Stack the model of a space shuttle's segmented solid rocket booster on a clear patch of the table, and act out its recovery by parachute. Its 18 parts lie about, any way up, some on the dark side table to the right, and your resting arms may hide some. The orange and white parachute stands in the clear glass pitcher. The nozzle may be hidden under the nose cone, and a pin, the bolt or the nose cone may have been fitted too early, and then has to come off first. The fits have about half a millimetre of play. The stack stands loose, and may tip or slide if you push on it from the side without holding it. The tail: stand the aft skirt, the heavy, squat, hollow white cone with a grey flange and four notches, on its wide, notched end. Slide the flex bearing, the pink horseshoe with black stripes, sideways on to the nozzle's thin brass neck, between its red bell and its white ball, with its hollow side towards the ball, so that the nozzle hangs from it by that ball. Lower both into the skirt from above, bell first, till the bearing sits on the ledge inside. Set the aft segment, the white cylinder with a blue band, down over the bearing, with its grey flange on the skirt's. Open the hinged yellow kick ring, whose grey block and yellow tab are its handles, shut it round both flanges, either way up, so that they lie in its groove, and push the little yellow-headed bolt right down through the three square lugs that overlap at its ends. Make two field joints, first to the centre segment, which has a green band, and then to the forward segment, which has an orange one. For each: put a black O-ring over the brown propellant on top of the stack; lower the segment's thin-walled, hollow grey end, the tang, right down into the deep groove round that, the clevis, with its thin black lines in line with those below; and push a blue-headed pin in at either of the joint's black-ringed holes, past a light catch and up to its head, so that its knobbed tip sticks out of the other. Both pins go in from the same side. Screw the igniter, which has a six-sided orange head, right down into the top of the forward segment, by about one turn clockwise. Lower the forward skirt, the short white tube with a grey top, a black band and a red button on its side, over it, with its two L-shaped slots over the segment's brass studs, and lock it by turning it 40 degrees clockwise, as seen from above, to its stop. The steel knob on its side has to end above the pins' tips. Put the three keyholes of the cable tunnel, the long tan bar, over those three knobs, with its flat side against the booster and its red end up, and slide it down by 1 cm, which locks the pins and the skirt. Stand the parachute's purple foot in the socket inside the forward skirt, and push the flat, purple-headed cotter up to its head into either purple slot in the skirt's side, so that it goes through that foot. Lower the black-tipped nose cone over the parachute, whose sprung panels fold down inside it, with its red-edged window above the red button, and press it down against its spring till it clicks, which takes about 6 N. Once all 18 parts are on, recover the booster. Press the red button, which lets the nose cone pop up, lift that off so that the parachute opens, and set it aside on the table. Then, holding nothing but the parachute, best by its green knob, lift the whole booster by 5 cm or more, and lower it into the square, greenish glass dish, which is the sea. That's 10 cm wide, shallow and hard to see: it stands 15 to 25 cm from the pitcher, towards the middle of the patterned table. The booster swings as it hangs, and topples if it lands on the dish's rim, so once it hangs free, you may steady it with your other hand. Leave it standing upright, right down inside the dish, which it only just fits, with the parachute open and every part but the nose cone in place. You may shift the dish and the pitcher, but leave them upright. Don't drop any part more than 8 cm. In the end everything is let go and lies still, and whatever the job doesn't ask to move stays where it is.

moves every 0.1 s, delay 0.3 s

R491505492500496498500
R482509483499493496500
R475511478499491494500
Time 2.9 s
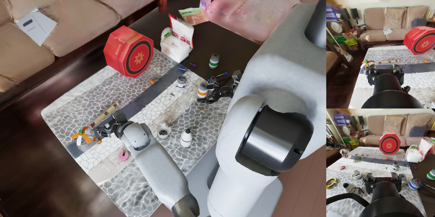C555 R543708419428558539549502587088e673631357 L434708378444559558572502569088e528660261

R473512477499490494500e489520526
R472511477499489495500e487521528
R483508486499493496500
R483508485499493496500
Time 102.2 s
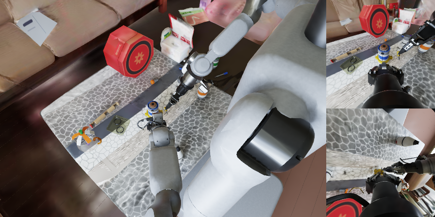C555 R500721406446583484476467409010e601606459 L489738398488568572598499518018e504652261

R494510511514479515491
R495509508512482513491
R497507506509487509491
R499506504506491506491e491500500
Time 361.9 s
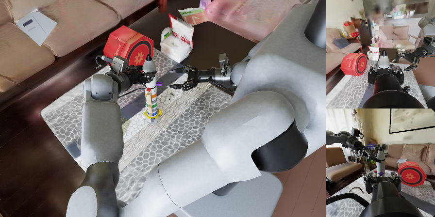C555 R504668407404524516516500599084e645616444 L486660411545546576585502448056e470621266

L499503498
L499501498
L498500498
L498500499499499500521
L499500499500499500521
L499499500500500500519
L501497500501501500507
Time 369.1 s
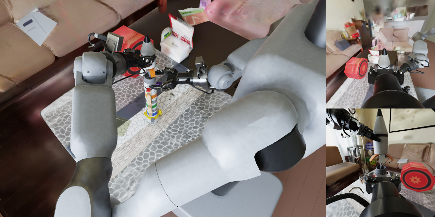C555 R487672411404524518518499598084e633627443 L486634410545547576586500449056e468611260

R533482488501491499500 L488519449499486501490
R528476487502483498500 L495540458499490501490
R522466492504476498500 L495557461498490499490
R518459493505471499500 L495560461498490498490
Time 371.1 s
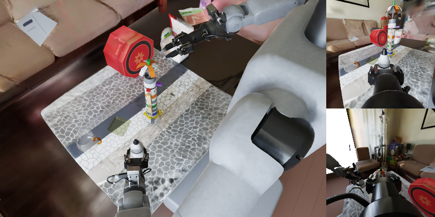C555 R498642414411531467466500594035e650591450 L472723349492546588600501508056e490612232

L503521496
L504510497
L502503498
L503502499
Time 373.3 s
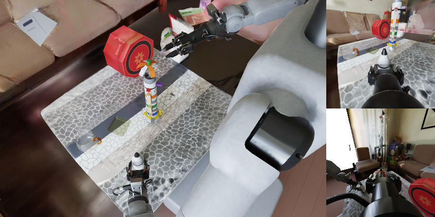C555 R498642414411531467466500594035e650591450 L470740345490550586599501512056e494624237

L500504500e506505499
L500500500
L500500500500500500490
hold
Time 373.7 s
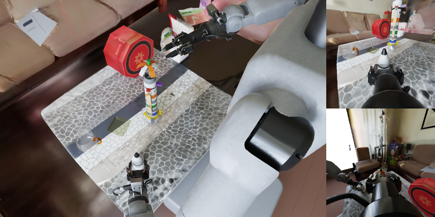C555 R498642414411531467466500594035e650591450 L470741346490549586599501511056e494625237

hold
hold
hold
R486504495 L499500499500500500525
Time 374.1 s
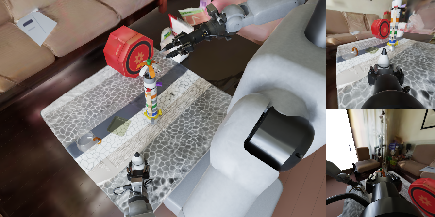C555 R498642414411531467466500594035e650592450 L471741346490549587599501511056e495626237

R472508491 L499500499500500500525
R479506493 L499500500500500500523
R488504499 L499499501500500500508
R490505499 L499499501
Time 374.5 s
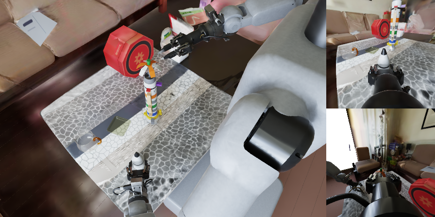C555 R492643411411531467465500594035e647595451 L471741346490549587599501511072e495626237

R488505497 L500492490
R488506497 L501484480
R489505498 L501482475
R491504498 L501484481e504482485
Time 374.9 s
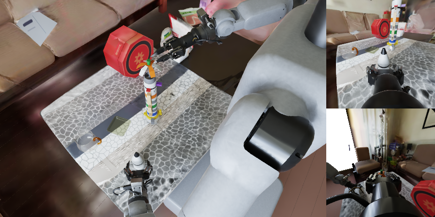C555 R488644410411530467465500594035e641601452 L471740345490549587599501511080e495624235

R492504500 L502487485e506487488
R495503500 L501492491
R498502501 L500493493
L500492494
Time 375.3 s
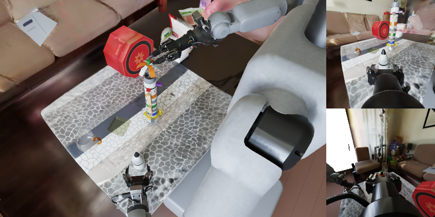C555 R484646409411530467465500594035e638604453 L472735336490549586599501511080e495618231

L500493492
L500494494
L499494494
L499494494
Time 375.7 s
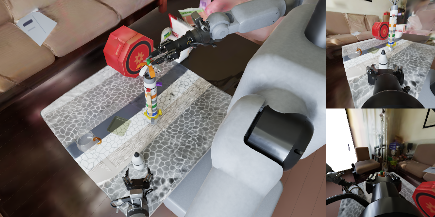C555 R484646409411530467466500594035e637605453 L472732333490549586599501511080e496614229

L499494494e505495494
L499495496e506497495
R500500500500500500466 L499497498
R500500500500500500466
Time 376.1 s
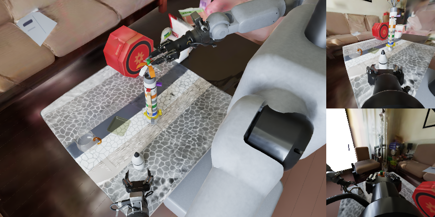C555 R484646409411531467466500594035e637605453 L472730331490549586599501511080e496612228

R500500500500500500477
R500500500500500500488
R500500500500500500488
R500500500500500500488
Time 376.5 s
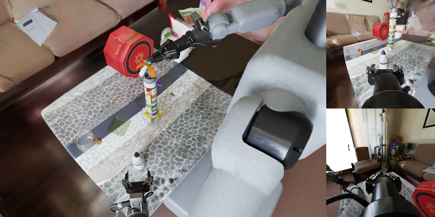C555 R484646409411531467466500594013e637605453 L472730330490549587599501511080e497612227

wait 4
R499497500
R498494500
R498486499
R498480499
R497472499
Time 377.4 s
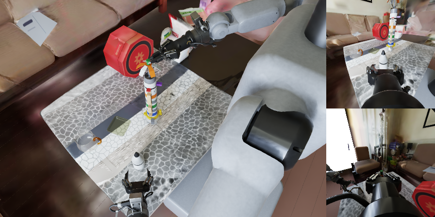C555 R484646409411532468466501594013e637604453 L472730330490549587599501511080e497612227

R496464498500499503490
R493460496501499504490
R492462496501499503490
R488465495500498503490
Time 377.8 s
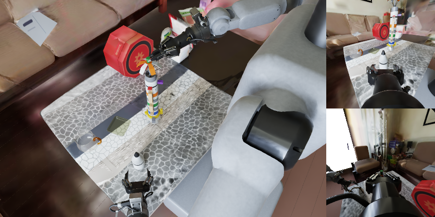C555 R483640409412534468466502594014e636603454 L472730330490549587599501511080e497612227

R486466494500498504490
R482473494500498504490
R480478494500497503490
R476483493500497503490
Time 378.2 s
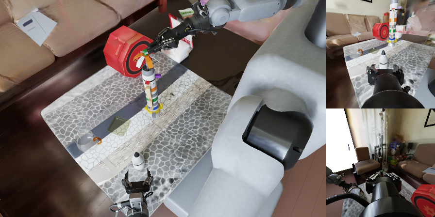C555 R481632408412534466465501594014e633603455 L472730330490549587599501511080e497612227

R473486494500497503490
R470489492500496503490
R468490493500496503490
R465489492500496503490
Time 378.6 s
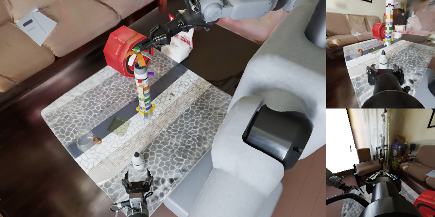C555 R472629405413533463461501592014e624607456 L472730330490549587599501511080e497612227

R464489491500496502490
R465488492500496502490e462497503
R467488493500496503490e465493503
R470490494499497503490
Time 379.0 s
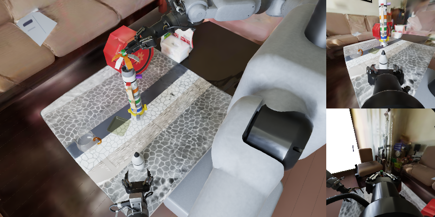C555 R459630401416533458455501590014e609611457 L472730330490549587599501511080e497612227

R472494493499497503490
R476498495500497503490
R481498496500498503490
R487495498499499503490
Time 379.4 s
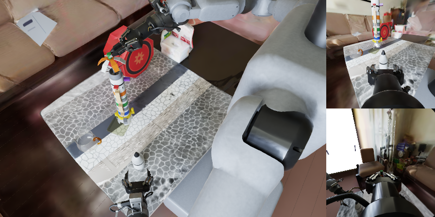C555 R448631398418533453451501587014e597611457 L472730330490549587599501511080e497612227

R489494497499499503490e490495500
R490495497500499503490e491494501
R491494497
R492492497499499503490
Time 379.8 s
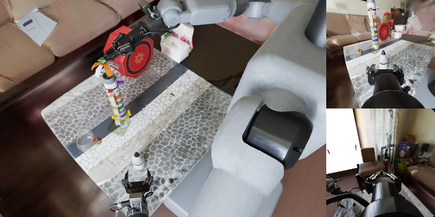C555 R443635397419533452449501586014e591612456 L472730330490549587599501511080e497612227

R494489498499499503490
R495490498499499503490
R494492498499499503490
R494493497499499503490
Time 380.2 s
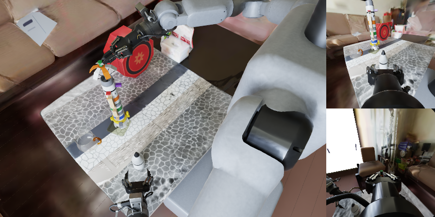C555 R441637396419534451449501586014e588612455 L472730330490549587599501511080e497612227

R495492497500499503490
R497490497500499503490
R497488497499499503490
R497487498499499503490
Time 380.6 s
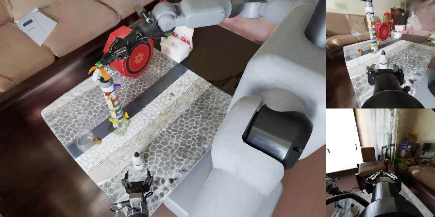C555 R440639396420534451448501586014e587612455 L472730330490549587599501511080e497612227

R497487498499500503490
R497486497499500503490
R498486496499499503490
R498486496499499503490
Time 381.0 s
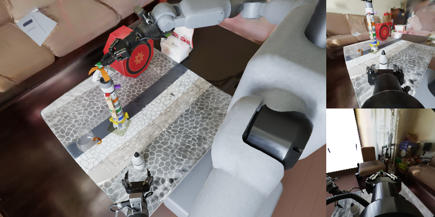C555 R440639396419534451448501586014e587612455 L472730330490549587599501511080e497612227

R498486497499499503490
R498486498499499503490
R498486498499500503490
R497486499499500503490
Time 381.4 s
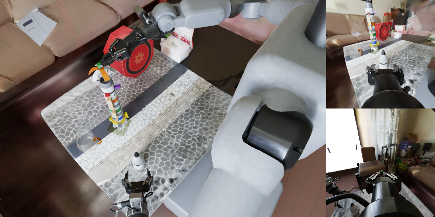C555 R440639396420534451448501585014e587612455 L472730330490549587599501511080e497612227

R498486497499499503490
R498487498499499503490
R497487499499500503490
R497487499499500503490
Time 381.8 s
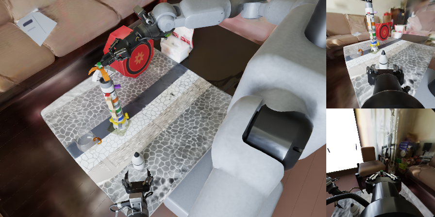C555 R440639396420534451448501585014e587612455 L472730330490549587599501511080e497612227

R497487498499500503490
R498486497499499503490
R498486497499499503490
R498486498499500503490
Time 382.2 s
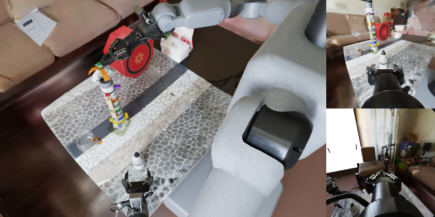C555 R440639396420534451448501586014e587612455 L472730330490549587599501511080e497612227

R497486498499500503490
R498486497499499503490
R498486497499499503490
R497486498
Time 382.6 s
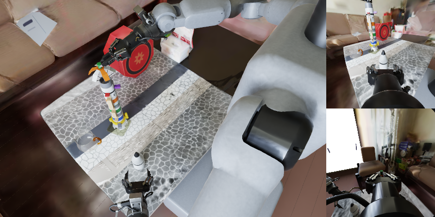C555 R440639396419533451448501586014e587612455 L472730330490549587599501511080e497612227

R497486499
R497486499
R497486498499500503490
R497486498499500503490
R498486498499499503490
R498486497499499503490
R497486498499500503490
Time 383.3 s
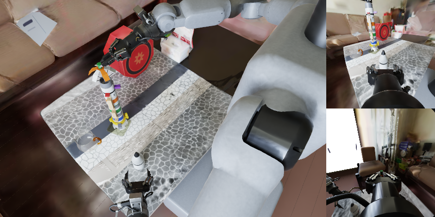C555 R440639396419534451448501586014e587612455 L472730330490549587599501511080e497612227

R497486499499500503490
R498486497499499503490
R498486497499499503490
R497486498499500503490
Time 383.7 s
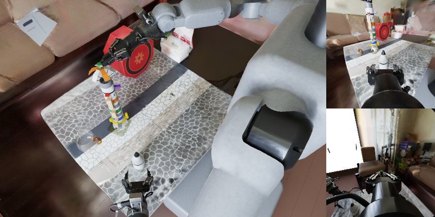C555 R440640396420534451448501586014e587612455 L472730330490549587599501511080e497612227

R497486498499500503490
R498486498499499503490
R498486497499499503490
R497486498499500503490
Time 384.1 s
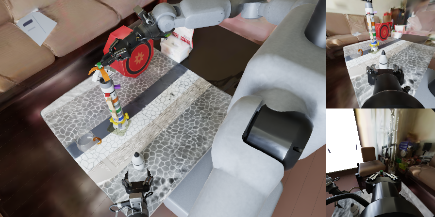C555 R440640396419534451448501586014e587612455 L472730330490549587599501511080e497612227

R497486499500500503490
R498486497499499503490
R498486497499499503490
R497486498499500503490
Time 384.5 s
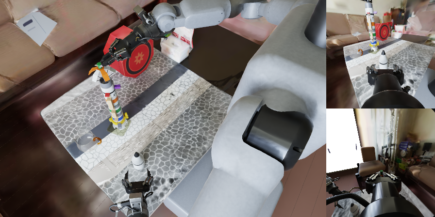C555 R440640396420534451448501585014e587612455 L472730330490549587599501511080e497612227

R497486498499500503490
R498486497499499503490
R498486497499499503490
R497486498499500503490
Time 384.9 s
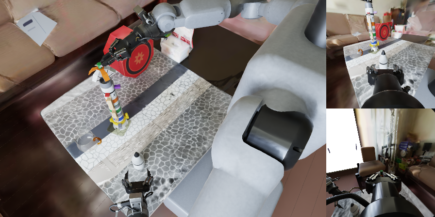C555 R440640396419534451448501586014e587612455 L472730330490549587599501511080e497612227

R497486498499500503490
R498486497499499503490
R498486497499499503490
R497486498499500503490
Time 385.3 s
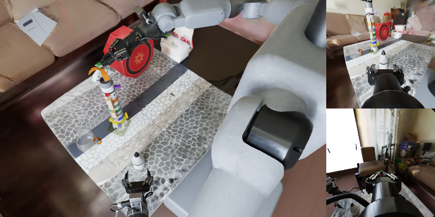C555 R440640396420534451448501586014e587612455 L472730330490549587599501511080e497612227

R497486498499500503490
R498486497499499503490
R498486497499499503490
R498486498499499503490
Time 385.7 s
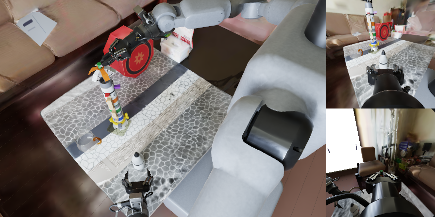C555 R440640396420534451448501586014e587612455 L472730330490549587599501511080e497612227

R497486498499500503490
R497486498500500503490
R498486497499499503490
R498486497499499503490
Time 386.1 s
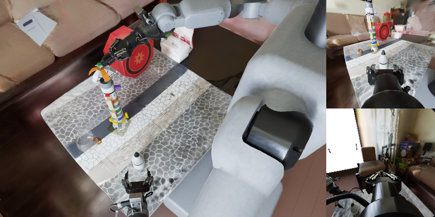C555 R440640396420534451448501585014e587612455 L472730330490549587599501511080e497612227

R497486498499500503490
R497486499499500503490
R498486497499499503490
R498486497499499503490
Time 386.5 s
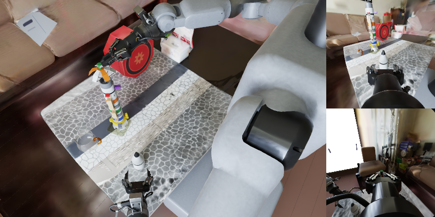C555 R440640396420534451448501586014e587612455 L472730330490549587599501511080e497612227

R497486498499500503490
R497486498499500503490
R498486498499499503490
R498486497499499503490
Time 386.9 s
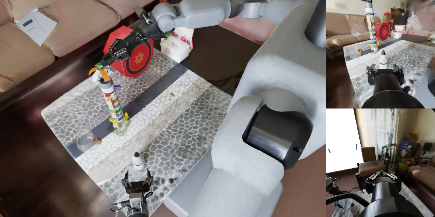C555 R440640396420534451448501586014e587612455 L472730330490549587599501511080e497612227

R497486498499500503490
R497486499499500503490
R498486497499499503490
R498486497499499503490
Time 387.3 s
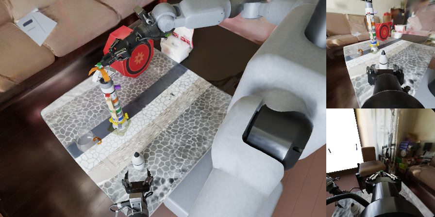C555 R440640396420534451448501586014e587612455 L472730330490549587599501511080e497612227

R497486498499500503490
R497486498499500503490
R498486498499499503490
R498486497499499503490
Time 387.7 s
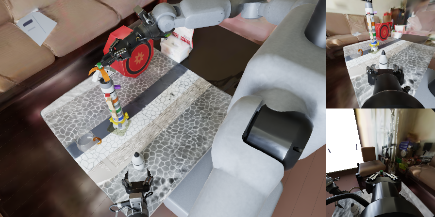C555 R440640396420534451448501585014e587612455 L472730330490549587599501511080e497612227

R497486498499500503490
R497486499500500503490
R498486497499499503490
R498486497499499503490
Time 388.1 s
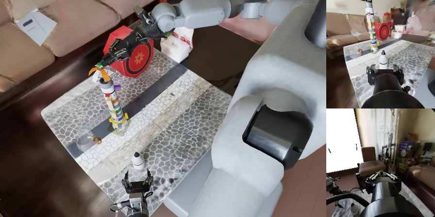C555 R440640396420534451448501586014e587612455 L472730330490549587599501511080e497612227

R497486498499500503490
R497486498499500503490
R498486497499499503490
R498486497499499503490
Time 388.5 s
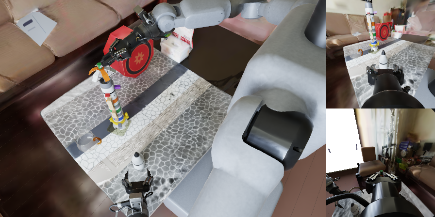C555 R440640396420534451448501586014e587612455 L472730330490549587599501511080e497612227

R497486498499500503490
R497486498499500503490
R498486497499499503490
R498486497499499503490
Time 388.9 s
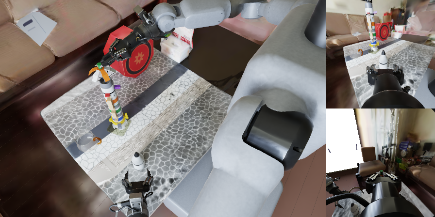C555 R440640396420534451448501586014e587612455 L472730330490549587599501511080e497612227

R497486498499500503490
R497486498499500503490
R498486497499499503490
R498486497499499503490
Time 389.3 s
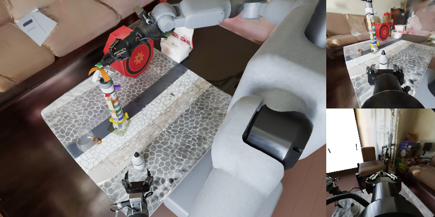C555 R440640396419534451448501586014e587612455 L472730330490549587599501511080e497612227

R498486497499499503490
R497486498499500503490
R497486498499500503490
R497486498499499503490
